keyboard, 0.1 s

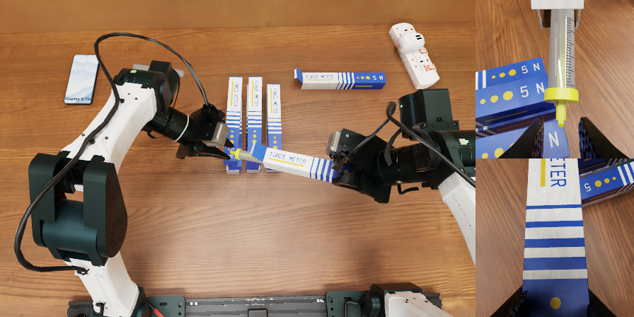R 190 612 185, -48 87 15, 31 0 95, 32. L -35 661 254, 79 58 -21, -28 2 -96, 24. Camera 801, -1 94 34, 100 1 0

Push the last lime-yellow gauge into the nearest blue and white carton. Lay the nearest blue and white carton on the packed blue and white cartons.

R> x2 L> d1 x11
